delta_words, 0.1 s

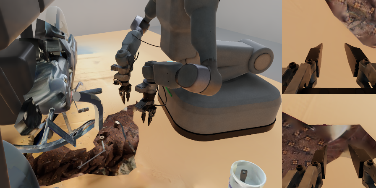R -97 733 1189, 2 100 -1, 57 -1 82, 36. L 28 710 935, -8 99 -7, -73 -1 68, 35. Camera 800, 0 49 87, 100 0 0

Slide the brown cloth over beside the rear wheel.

R right 12 down 2 near 18 cw 5 close 1 L right 9 up 7 near 30 cw 2 open 1
